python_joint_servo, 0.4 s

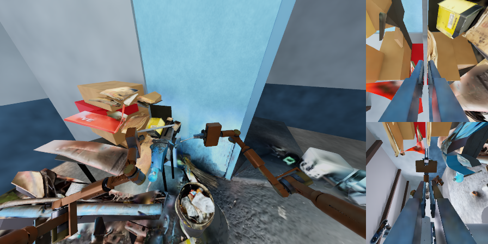R joints 145 -73 -101 -63 119 79 17, 617 -103 348, -13 99 1, 0 1 -100, 4. L joints 45 83 -37 -106 49 97 20, 660 278 357, 96 26 -2, -2 1 -100, 4. Base. Camera 109 -2 739, 87 -4 -49, -4 -100 0
right.servo_j([2.526, -1.267, -1.754, -1.107, 2.082, 1.376, 0.305])
right.gripper.move(0.004)
left.servo_j([0.790, 1.451, -0.644, -1.855, 0.861, 1.697, 0.356])
left.gripper.move(0.004)
base.move(0.000, 0.000, 0.000)

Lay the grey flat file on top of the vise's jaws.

right.gripper.move(0.000)
left.servo_j([0.847, 1.317, -0.638, -1.915, 0.762, 1.438, 0.279])
left.gripper.move(0.000)
